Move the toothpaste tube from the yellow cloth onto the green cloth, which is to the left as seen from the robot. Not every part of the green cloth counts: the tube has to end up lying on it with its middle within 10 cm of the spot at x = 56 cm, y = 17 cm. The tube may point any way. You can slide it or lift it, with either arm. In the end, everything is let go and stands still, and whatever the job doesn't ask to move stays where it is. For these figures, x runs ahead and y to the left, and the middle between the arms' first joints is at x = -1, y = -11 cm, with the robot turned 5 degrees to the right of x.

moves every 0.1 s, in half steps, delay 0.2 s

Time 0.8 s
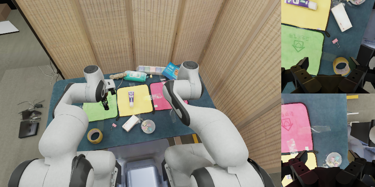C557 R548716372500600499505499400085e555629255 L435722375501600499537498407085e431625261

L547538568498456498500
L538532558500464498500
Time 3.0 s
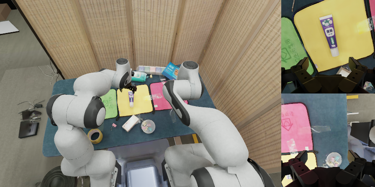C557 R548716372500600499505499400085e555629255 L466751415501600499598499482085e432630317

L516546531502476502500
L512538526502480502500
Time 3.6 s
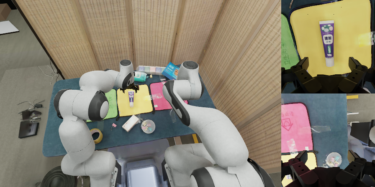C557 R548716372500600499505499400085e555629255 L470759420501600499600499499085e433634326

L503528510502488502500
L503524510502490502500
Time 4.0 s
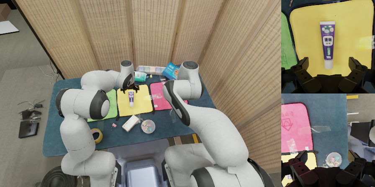C557 R548716372500600499505499400085e555629255 L470762421501600499600499504085e434636328

L503510508
L501508508
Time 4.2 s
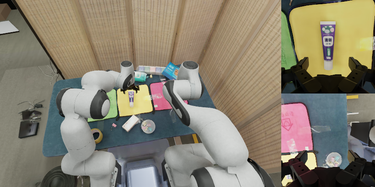C557 R548716372500600499505499400085e555629255 L470763421500600499600500505085e434636328

L501508506
L501508506
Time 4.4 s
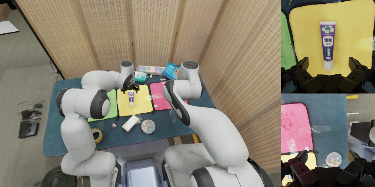C557 R548716372500600499505499400085e555629255 L470763421500600499600500505085e434636328

L501506504
L502504502
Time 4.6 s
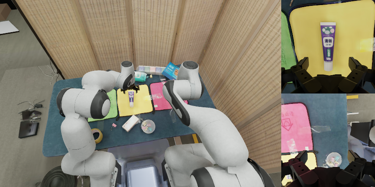C557 R548716372500600499505499400085e555629255 L470763422500600500600500506085e434636329

hold
hold
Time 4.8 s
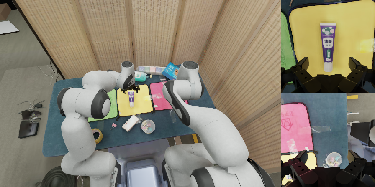C557 R548716372500600499505499400085e555629255 L470764422500600500600500506085e434637329

hold
hold
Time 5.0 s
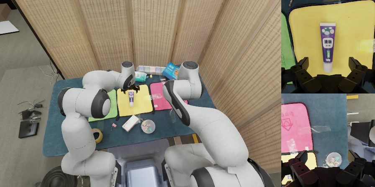C557 R548716372500600499505499400085e555629255 L470764422500600500600500506085e435637330

L498520498
L499542496
L499572494
L499594490
L499580490
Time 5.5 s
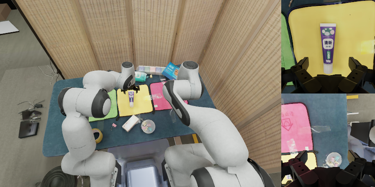C557 R548716372500600499505499400085e555629255 L470766423499600500600501506085e435638331

L499576490
L499568492
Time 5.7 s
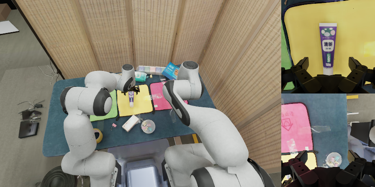C557 R548716372500600499505499400085e555629255 L470772422499600500600501506085e435640334

L499558496
L499552496
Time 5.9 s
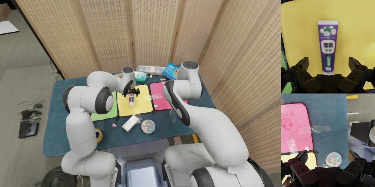C557 R548716372500600499505499400085e555629255 L470778422500600500600500506085e436643337

L500538498
L500526500
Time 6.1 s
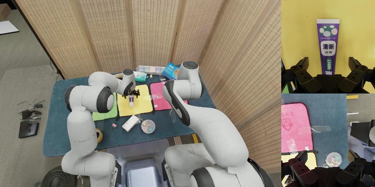C557 R548716372500600499505499400085e555629255 L470783421500600500600500506085e436645339

L500514502
L499506504
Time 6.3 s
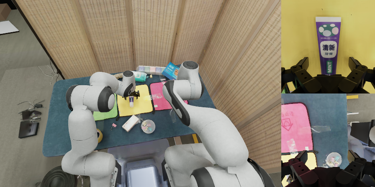C557 R548716372500600499505499400085e555629255 L470786421500600499600500506085e436646340

L499502504500500500460
L500502502500500500460
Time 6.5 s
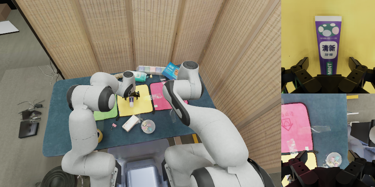C557 R548716372500600499505499400085e555629255 L470787421500600499600500506085e437647341

L500502502500500500460
L500502500500500500460
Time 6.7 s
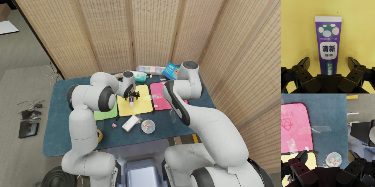C557 R548716372500600499505499400085e555629255 L470787421500600500600500506076e437647341

L500502500500500500460
L500500500500500500460
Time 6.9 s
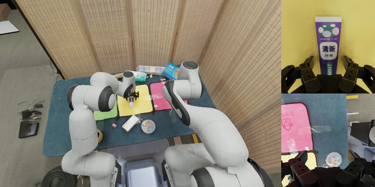C557 R548716372500600499505499400085e555629255 L470787421500600500600500506057e437647341

L500500500500500498460
L500500500500498500466
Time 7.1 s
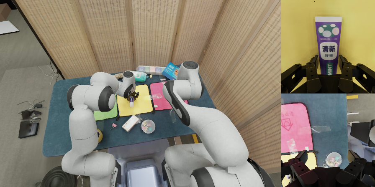C557 R548716372500600499505499400085e555629255 L470788421500600500600500506039e437647341

L500502500500498500467
L500502500500498500468
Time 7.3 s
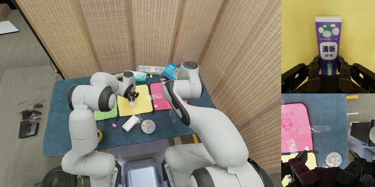C557 R548716372500600499505499400085e555629255 L470787421500600500600500506032e437647341

L500502500500500500468
L500502500
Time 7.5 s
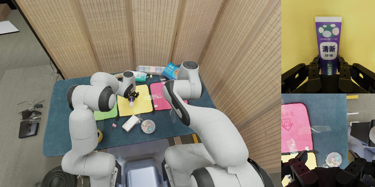C557 R548716372500600499505499400085e555629255 L470787421500600500600500506032e437647341

L500502500
L500502500
L500500500
L500490500
L500480500
L500456500
L500434500
L498418498
L497410492
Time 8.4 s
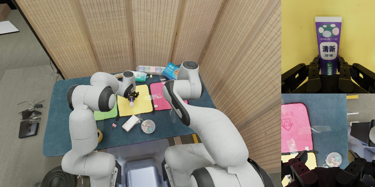C557 R548716372500600499505499400085e555629255 L470787422500600500600500506032e437647341

L498426486
L501444480
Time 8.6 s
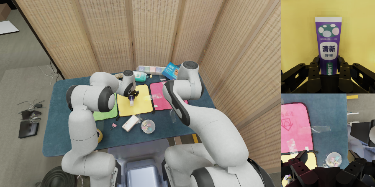C557 R548716372500600499505499400085e555629255 L470783423500600502600500507032e437646339

L502464476494502497490
L502476474494502497490
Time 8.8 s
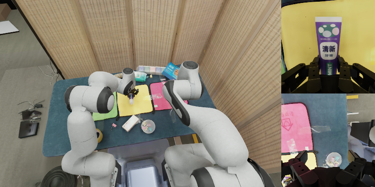C557 R548716372500600499505499400085e555629255 L470779424499600502600501507032e436644338

L502478474494502497490
L502478474494504499490
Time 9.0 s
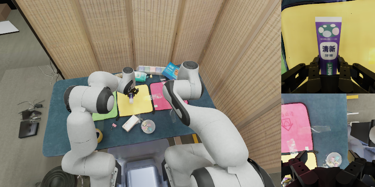C557 R548716372500600499505499400085e555629255 L470778424499600503600501507032e436643337

L499478478494504499490
L496480483
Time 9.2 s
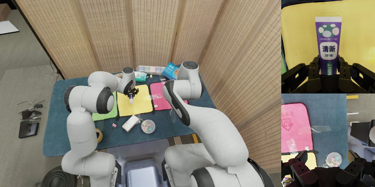C557 R548716372500600499505499400085e555629255 L470778424500600502600500507032e436643337

L495486491
L494494497
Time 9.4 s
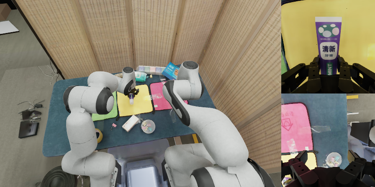C557 R548716372500600499505499400085e555629255 L471776422500600500600500506032e436642336

hold
L502506500
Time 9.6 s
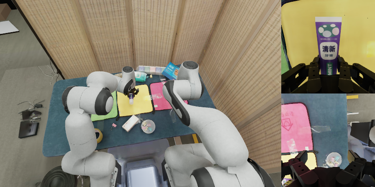C557 R548716372500600499505499400085e555629255 L470775421500600500600500506032e436641334

L504506503
L504506503
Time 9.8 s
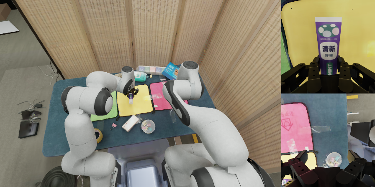C557 R548716372500600499505499400085e555629255 L469774421500600499600500506032e436641334

L503504505
L503504505
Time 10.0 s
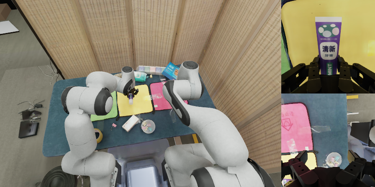C557 R548716372500600499505499400085e555629255 L470775421500600499600500506032e436641334

L503504505
L503504505
L503504505
L503504505
L503504507
L503504507
L503502507
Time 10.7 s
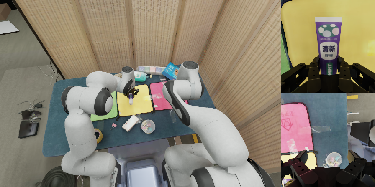C557 R548716372500600499505499400085e555629255 L470775420500600499600500506032e436641334

L503500507
L501500506
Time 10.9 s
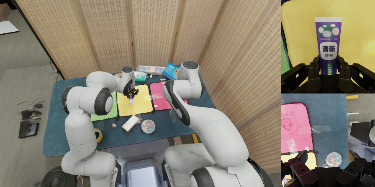C557 R548716372500600499505499400085e555629255 L470775420500600499600500506032e436641334

L501500504
hold
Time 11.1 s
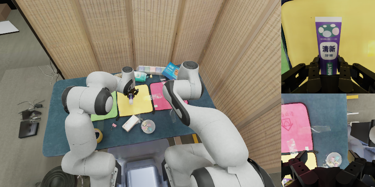C557 R548716372500600499505499400085e555629255 L470775421500600499600500506032e436641334

hold
hold
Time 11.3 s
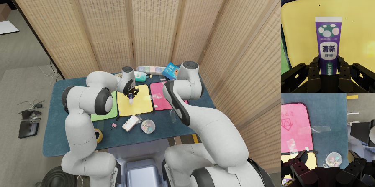C557 R548716372500600499505499400085e555629255 L470775421500600499600500506032e436641335

hold
L478496499
L456494496
L428490493
L405486488
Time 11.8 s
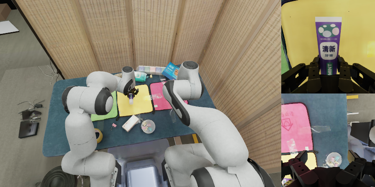C557 R548716372500600499505499400085e555629255 L470775421500600499600500506032e436641335

L406484482
L400480477
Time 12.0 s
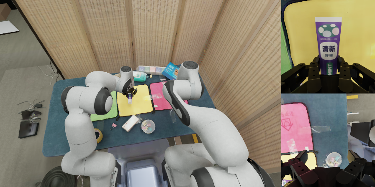C557 R548716372500600499505499400085e555629255 L464775422500600499600500507032e434641335

L401478473
L397476471
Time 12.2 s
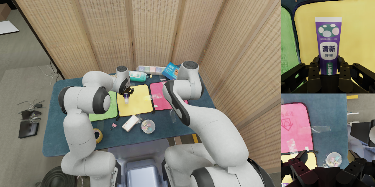C557 R548716372500600499505499400085e555629255 L459775422500600499600500507032e432641334

L420478470
L418482470
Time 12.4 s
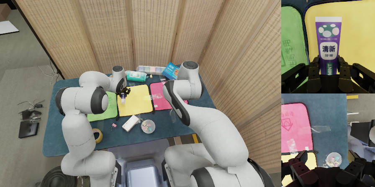C557 R548716372500600499505499400085e555629255 L452775422500600499600500507032e430640333

L416484469
L407486470
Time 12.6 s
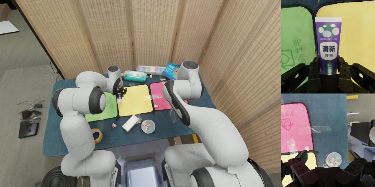C557 R548716372500600499505499400085e555629255 L445774422500600499600500507032e428639332

L423486473
L419488472
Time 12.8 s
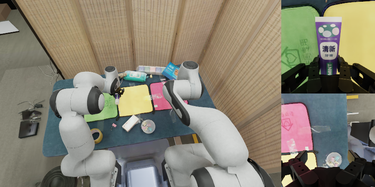C557 R548716372500600499505499400085e555629255 L440774421500600499600500507032e427638331

L415490471
L407492470
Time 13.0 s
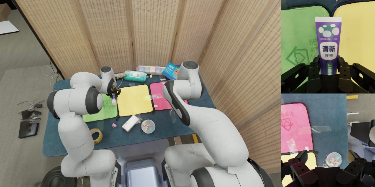C557 R548716372500600499505499400085e555629255 L434774420500600499600500507032e425637330

L423492473
L421496472
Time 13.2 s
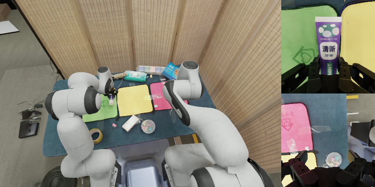C557 R548716372500600499505499400085e555629255 L428774420500600499600500507032e423637330

L419500474
L411506473
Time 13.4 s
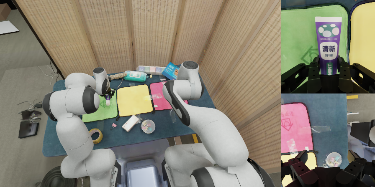C557 R548716372500600499505499400085e555629255 L422775419500600499600500507032e422637330

L429504475
L432516478
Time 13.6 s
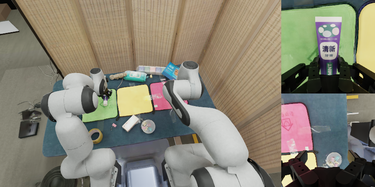C557 R548716372500600499505499400085e555629255 L416775418500600499600500507032e420637329

L442526479
L448532482
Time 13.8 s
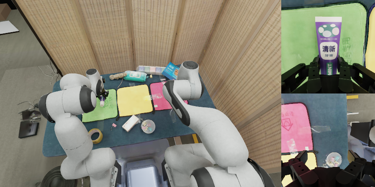C557 R548716372500600499505499400085e555629255 L410775417500600499600500507032e418637329

L458532484
L470532487
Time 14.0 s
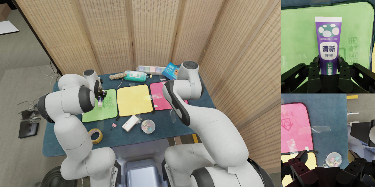C557 R548716372500600499505499400085e555629255 L406777416499600499600501507032e417638330

L479530491
L485528492
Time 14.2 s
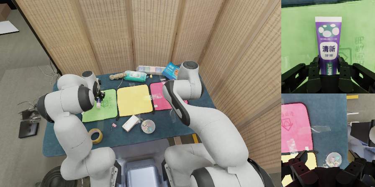C557 R548716372500600499505499400085e555629255 L403779416500600499600501507032e416639331

L487526494
L487522494
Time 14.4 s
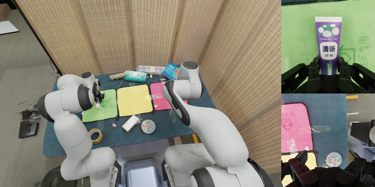C557 R548716372500600499505499400085e555629255 L402782415500600499600500507032e415640332

L488516496
L488516496
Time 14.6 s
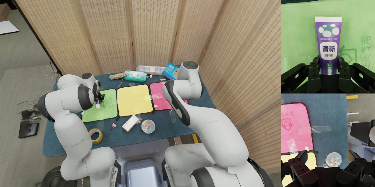C557 R548716372500600499505499400085e555629255 L401783415500600499600500507032e415640333

L490516499
L490516499
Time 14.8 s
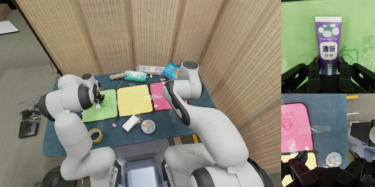C557 R548716372500600499505499400085e555629255 L401785415500600499600500507032e414641334

L490512499
L490508499
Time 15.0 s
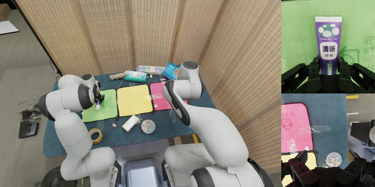C557 R548716372500600499505499400085e555629255 L401786414500600499600500507032e414642334

L492504501
L492502501
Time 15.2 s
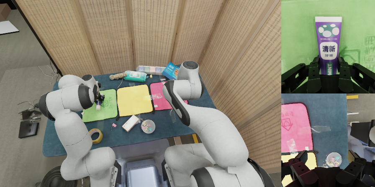C557 R548716372500600499505499400085e555629255 L401787414500600499600500507032e414642335

L492500501
L494500499
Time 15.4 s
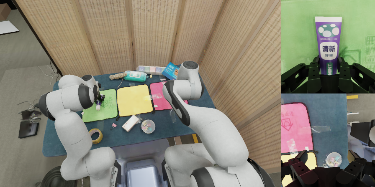C557 R548716372500600499505499400085e555629255 L401787414500600499600500507032e414642335

hold
hold
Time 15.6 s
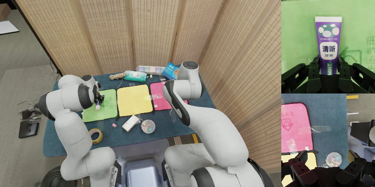C557 R548716372500600499505499400085e555629255 L400787414500600499600500506032e414642335

hold
hold
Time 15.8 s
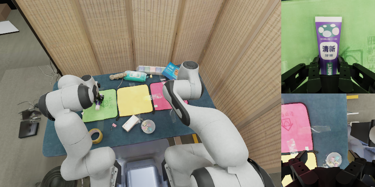C557 R548716372500600499505499400085e555629255 L399787414500600500600500506032e413642335

hold
L502500500500500500540
L502500500500500500540
